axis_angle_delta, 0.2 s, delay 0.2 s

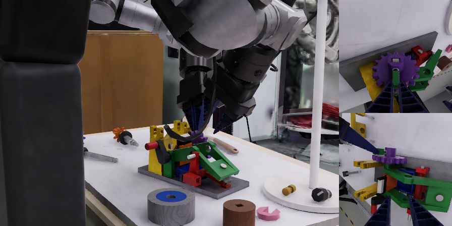R 316 -37 137, -1 59 -80, 37 -74 -56, 29. L 349 77 95, -25 -50 -83, 27 -86 44, 9. Camera -261 -909 385, 47 86 -21, 88 -48 0

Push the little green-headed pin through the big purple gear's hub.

right position: 0.0 0.0 0.0; gripper: 3.0
left position: 0.1 -0.3 -0.6; rotation: -0.84 0.18 0.50 0.1; gripper: 0.0
